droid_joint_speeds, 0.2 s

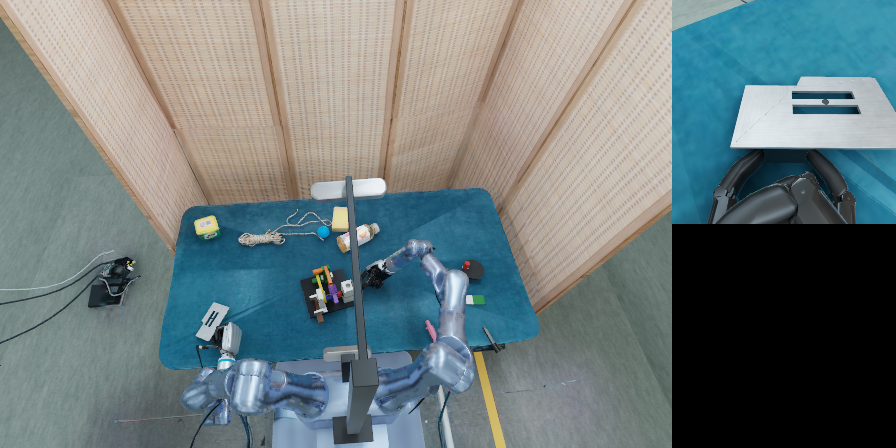R joints 62 -100 58 -33 105 58 212, 395 -71 65, -36 93 -9, 56 13 -82, 28, tips -31 99 111, -51 119 134, -52 87 95, -55 85 65, -70 83 53. L joints -10 -109 27 -45 62 97 70, 270 459 10, 30 59 -75, 89 -46 0, 34, tips 22 99 118, 45 122 139, 38 76 82, 48 74 63, 62 70 51. Camera -181 36 1406, 54 -2 -84, -6 -100 -1

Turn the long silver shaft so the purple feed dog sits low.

[-0.03, 0.01, -0.03, -0.14, -0.04, -0.04, 0.11, 0.68, 0.000, 0.000, 0.000, 0.000, 0.000, 0.000, 0.000, 0.000, 0.000, 0.000, 0.000, 0.000, 0.000, 0.000, 0.000, 0.00, 0.00, 0.00, 0.00, 0.00, 0.00, 0.00, 1.00, 0.000, 0.000, 0.000, 0.000, 0.000, 0.000, 0.000, 0.000, 0.000, 0.000, 0.000, 0.000, 0.000, 0.000, 0.000]
